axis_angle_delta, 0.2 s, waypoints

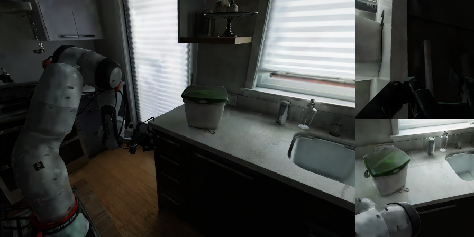R 550 151 -42, 83 -46 -32, -37 -3 -93, 44. Camera 27 -575 548, 61 66 -44, 73 -68 -1

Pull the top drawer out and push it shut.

position: 0.9 0.2 -0.4; rotation: -0.46 -0.78 0.42 2.7; gripper: 4.4
